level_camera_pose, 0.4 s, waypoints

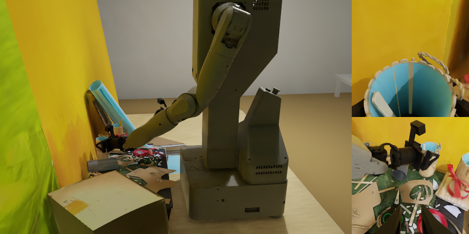R -127 765 2016, -84 38 -40, -43 0 90, 23. L -416 873 1961, -82 22 53, 55 -1 84, 66. Base. Camera 979, 0 34 94, 100 0 0
R468691754416538460457500590023 L396718740418522553555499584066 B500500500

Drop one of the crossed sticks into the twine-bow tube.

R468691754416537461458500591024 L396719740418524553554500584088
